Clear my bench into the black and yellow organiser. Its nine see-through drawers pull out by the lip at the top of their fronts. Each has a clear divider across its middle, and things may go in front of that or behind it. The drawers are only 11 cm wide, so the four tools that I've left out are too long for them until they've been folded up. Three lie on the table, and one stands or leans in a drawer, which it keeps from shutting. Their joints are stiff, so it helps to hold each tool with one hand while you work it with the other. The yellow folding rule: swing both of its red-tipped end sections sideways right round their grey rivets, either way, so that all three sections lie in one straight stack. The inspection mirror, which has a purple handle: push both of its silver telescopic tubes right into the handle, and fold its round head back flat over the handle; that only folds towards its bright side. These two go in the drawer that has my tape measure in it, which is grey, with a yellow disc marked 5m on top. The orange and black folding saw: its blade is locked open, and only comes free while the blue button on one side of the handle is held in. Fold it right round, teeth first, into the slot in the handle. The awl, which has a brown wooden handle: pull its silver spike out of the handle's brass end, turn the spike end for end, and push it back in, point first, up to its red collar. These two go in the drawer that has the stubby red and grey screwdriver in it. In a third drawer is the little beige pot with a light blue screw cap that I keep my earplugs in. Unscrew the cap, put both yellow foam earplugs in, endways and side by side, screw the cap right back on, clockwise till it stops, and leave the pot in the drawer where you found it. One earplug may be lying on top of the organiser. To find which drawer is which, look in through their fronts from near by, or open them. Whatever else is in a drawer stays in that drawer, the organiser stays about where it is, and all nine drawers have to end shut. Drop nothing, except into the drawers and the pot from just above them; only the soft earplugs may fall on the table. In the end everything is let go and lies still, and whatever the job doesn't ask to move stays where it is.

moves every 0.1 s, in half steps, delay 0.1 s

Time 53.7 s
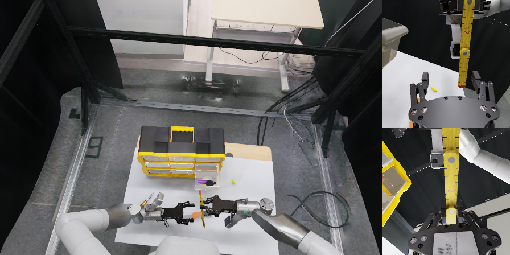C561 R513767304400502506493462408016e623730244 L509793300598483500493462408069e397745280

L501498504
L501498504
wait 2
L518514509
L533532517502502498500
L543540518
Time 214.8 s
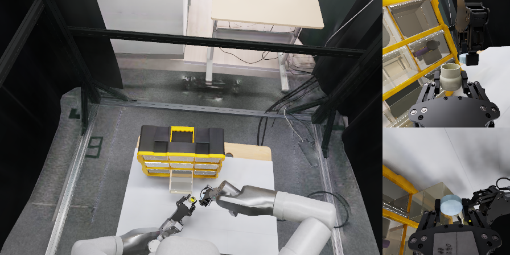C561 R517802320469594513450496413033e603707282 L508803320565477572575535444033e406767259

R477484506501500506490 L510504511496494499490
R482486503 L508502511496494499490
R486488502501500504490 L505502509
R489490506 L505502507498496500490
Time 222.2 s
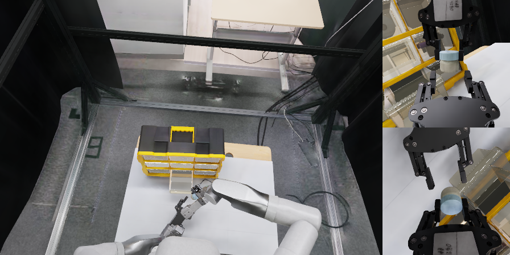C561 R509800322473595516431470565033e599725283 L506806316559480578579534449046e407769254

R469498533500468484490e439460550 L468510505513496532460e473484482
R471498535501468482490e435454549 L468510505515496532460e473486482
R474496539503468481490 L465512508513494532466
R471498535501466482490 L469512507513494532485
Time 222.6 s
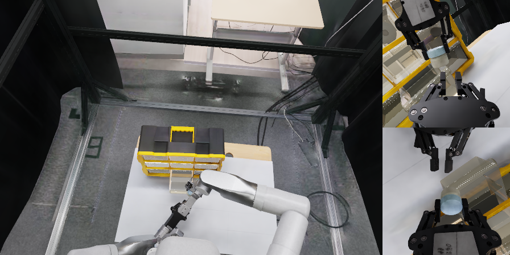C561 R503800327480597510415478548033e589719291 L501808316561486578570555455009e402766251

R471498535500466484490 L471510507513494532500
R471498535501468484490e424458530 L471510507513494532500
R475498532501472484490e425454526 L470508505513496528500
R479496532502474486490 L474508504510498525500
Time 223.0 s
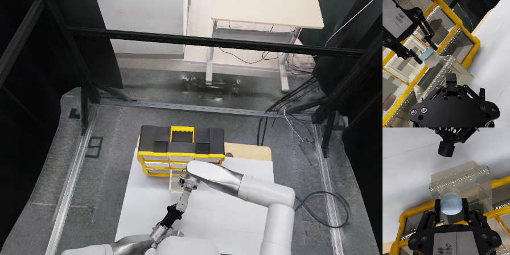C561 R497800333489599506404488526033e575715297 L496810317561492579557573463000e398763251

R484498525502480488490 L478508503509498521500
R492502513501490492490 L486504502506498511500
R492500511501492494490e468476505 L488504502504498510500
R494500513501490494490e466472505 L488504502504498512500
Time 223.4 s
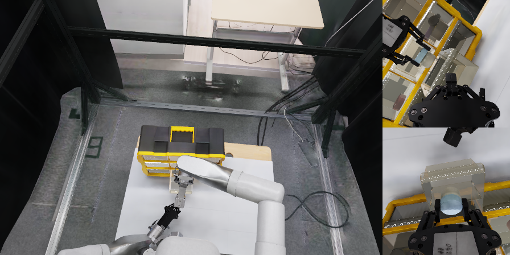C561 R494800336494600505401494514033e566711299 L493811317561495579548582468000e395761251

R492498515503490493490 L488506502504498512500
R494500513501490494490 L490506502504498510500
R491500509499490494490 L490504502504498510500
R494500511501492494490 L488504500504500512500
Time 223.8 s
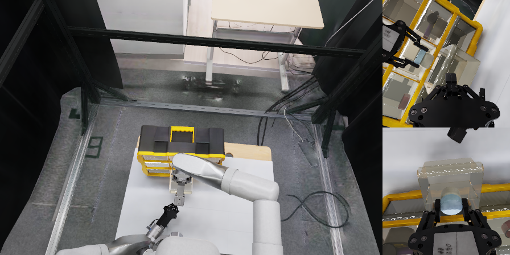C561 R492799338497600505400497507033e561708300 L491812317560497580543586471000e395760251

R495500509501494496490e476486500 L490504500503500508500
R499502504e484486500 L492504501e498500490
R501500506 L496504503
L494506503
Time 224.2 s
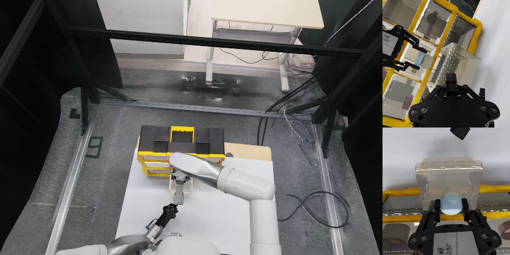C561 R491799339499600505400499503033e557706300 L490812317560497580540588473000e394759250

L496504501
L496504501
L496504501
L496504501
L496504501
L496502503
hold
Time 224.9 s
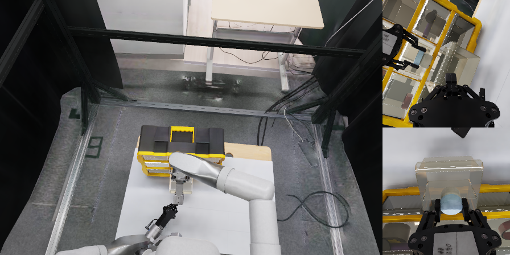C561 R491800340500600506400499503033e557707300 L490812317560498580540588473000e394759250

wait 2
R499528496
R499558492
R500554490
R501550492
R500550500
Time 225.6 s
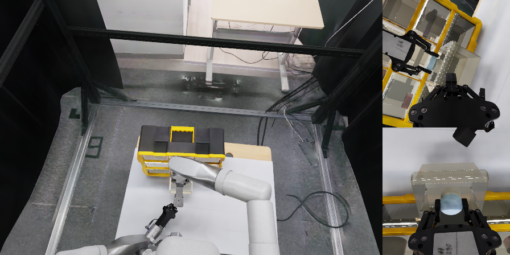C561 R491808339500600506400499503033e555711300 L490812317560498580540588473000e394759250

R502554498
R502532498e498534498
R501526496e502532498
R499526496
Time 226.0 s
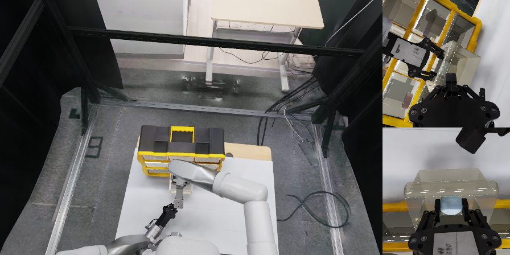C561 R491816339500600506400500503033e554716300 L490812317560498580540588473000e394759250

R502526498
R500522500
R500518500
R500516498
